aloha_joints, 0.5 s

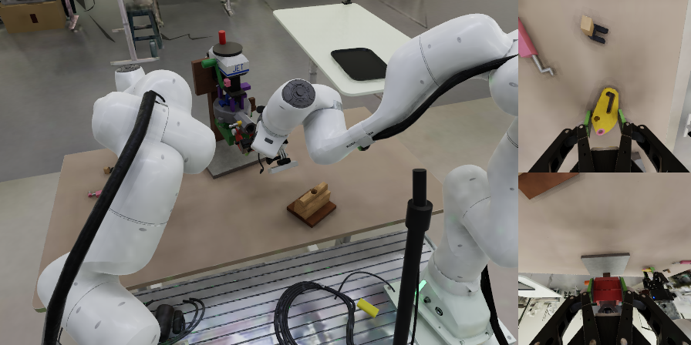R joints 80 -5 -35 -134 -47 152 -107, 442 0 157, 55 13 -82, -21 98 2, 55. L joints -54 40 53 -100 -37 121 -71, 647 310 14, 0 -1 -100, 99 -11 0, 55. Camera -397 231 834, 72 -21 -66, -28 -96 0
[-0.947, 0.701, 0.933, -1.746, -0.654, 2.107, -1.233, 0.63, 1.388, -0.083, -0.603, -2.335, -0.824, 2.652, -1.875, 0.63]

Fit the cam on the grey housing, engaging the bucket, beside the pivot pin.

[-0.935, 0.597, 0.941, -1.742, -0.718, 1.957, -1.348, 0.17, 1.388, -0.083, -0.603, -2.335, -0.824, 2.652, -1.875, 0.17]
